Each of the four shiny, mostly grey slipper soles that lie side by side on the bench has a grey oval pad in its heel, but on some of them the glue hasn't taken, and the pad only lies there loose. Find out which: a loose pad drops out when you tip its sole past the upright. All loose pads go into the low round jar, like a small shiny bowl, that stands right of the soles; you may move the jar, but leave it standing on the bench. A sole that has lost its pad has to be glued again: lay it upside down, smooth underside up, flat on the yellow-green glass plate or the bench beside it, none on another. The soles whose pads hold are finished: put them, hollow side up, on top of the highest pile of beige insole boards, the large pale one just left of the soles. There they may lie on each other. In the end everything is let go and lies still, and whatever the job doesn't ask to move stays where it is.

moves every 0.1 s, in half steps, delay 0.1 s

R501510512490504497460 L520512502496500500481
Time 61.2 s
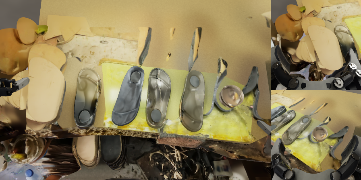C567 R612663310462527588592501540127e593683205 L416653332518558579597502476126e395659218

R502522524477508494460 L541522504494500501481
R500534540465514491460e562470502 L575536507488502503488e484482524
R499546552455518488460e587454510 L597548511484504503500e482476542
R495564557446516485460 L614558511482506506500
R496572559444516485475 L620562511482504506500
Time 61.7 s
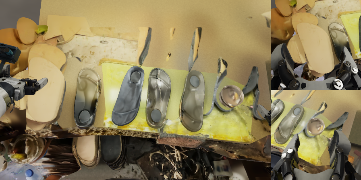C567 R614672319476554580597505525059e605677209 L430662334516566573597502477107e394657225

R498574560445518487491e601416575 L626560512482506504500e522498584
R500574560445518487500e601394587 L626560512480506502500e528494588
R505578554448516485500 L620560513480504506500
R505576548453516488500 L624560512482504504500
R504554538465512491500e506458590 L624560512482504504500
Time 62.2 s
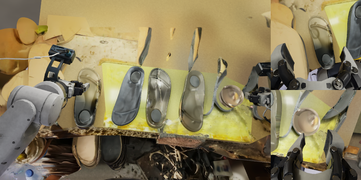C567 R614691333495588547600502505043e624659229 L460677337514578561597502475107e403658245

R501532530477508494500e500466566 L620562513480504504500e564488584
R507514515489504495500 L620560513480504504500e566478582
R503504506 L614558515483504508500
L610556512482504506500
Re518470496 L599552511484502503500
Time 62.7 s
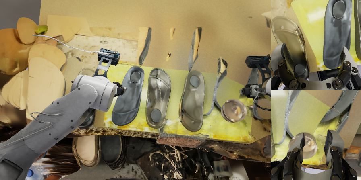C567 R614697338501594535600499500043e625653241 L490693340513587547596500473107e422657263

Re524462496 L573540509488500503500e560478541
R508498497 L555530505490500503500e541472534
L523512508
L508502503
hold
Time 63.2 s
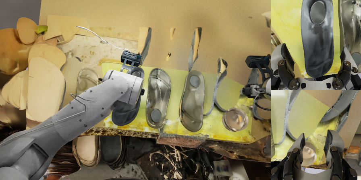C567 R614697338501594534600499500043e627650241 L504701342512591539596500472107e435654271

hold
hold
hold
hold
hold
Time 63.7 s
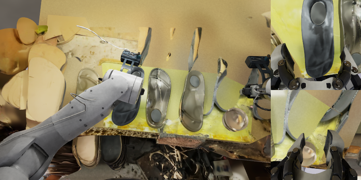C567 R614697338501594534600499500043e628648240 L504701342511591539596500472107e435654271

hold
R497476490503496508500
R494454480507492515500
R497442468511494513500
R492446459513498511500e546410429
R488488455514508497500e546378429
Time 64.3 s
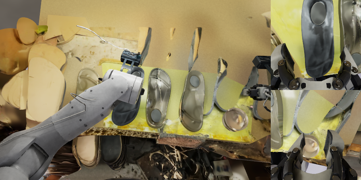C567 R612687333489591541599510504043e632640234 L504701342511591539596500472107e435654271

R493532450510518481500
R489560427492508483500
R509562409480500482500
R517542422479496490500
R518522440480492496500
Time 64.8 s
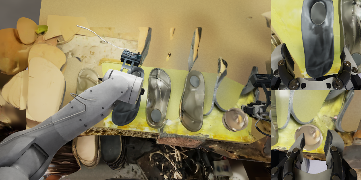C567 R611694319501591541600500497043e637609225 L504701342511591539596500472107e435654271

R513508471488494499500
R507504491
R504500500
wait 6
R502504498500510500500 L501512494
R504508496500520500500 L503524488500502500500
